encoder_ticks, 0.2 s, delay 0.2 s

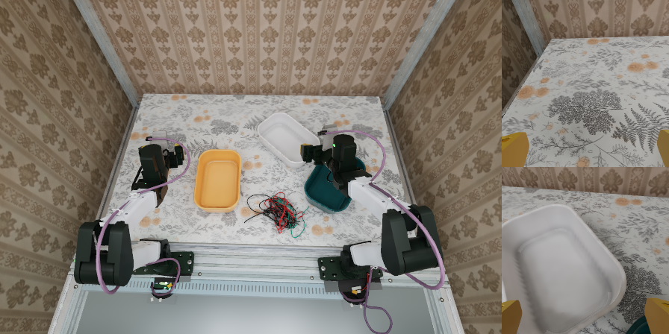R joints 8 76 37 11 -4 2, 385 -210 150, 85 26 -47, 26 -96 -8, 85. L joints -4 67 27 18 -12 1, 364 332 154, 91 19 -37, 16 -98 -10, 86. Camera -175 -6 948, 50 3 -86, 3 -100 -2
2144,2917,2474,2175,1999,2076,85,2000,2815,2361,2252,1907,2058,86

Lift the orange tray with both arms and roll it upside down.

2302,3051,2784,1766,1879,2008,76,1914,2710,2482,1878,1960,1946,77
